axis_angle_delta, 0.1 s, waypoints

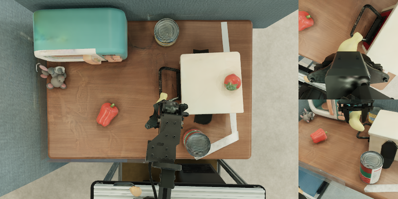R 296 -12 140, -1 1 -100, 50 -86 -1, 41. Camera 349 14 769, -3 2 -100, 4 -100 -2

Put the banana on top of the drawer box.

position: 2.7 -4.7 1.0; rotation: -0.71 0.69 0.16 0.5; gripper: 2.8
